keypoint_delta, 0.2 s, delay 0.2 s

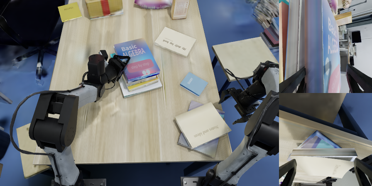R 362 771 321, -34 93 -14, 40 1 -92, 97. L -72 729 539, 57 36 74, 38 -91 15, 64. Camera 842, -1 88 47, 100 1 0

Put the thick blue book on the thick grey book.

R500500500498500504502500496 L470492490500509503479509507
